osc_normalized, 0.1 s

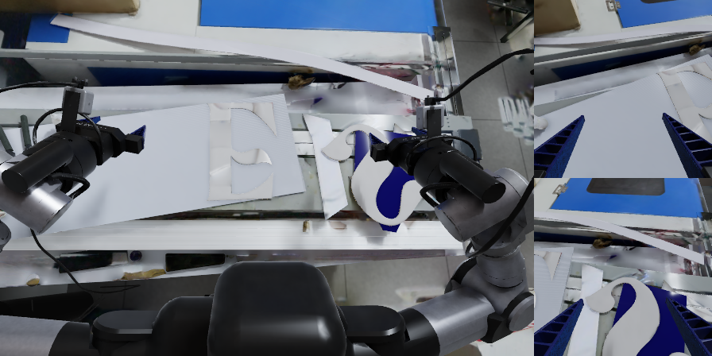R 434 -323 195, 75 14 -64, 17 -99 -2, 103. L 447 290 194, 73 -18 -66, -21 -98 4, 103. Camera 147 5 860, 26 -5 -96, -1 -100 5

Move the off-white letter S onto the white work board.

[-0.006, 0.001, -0.015, -0.001, 0.010, -0.009, -1.00, 0.007, -0.018, -0.017, 0.001, 0.020, 0.031, -0.90]
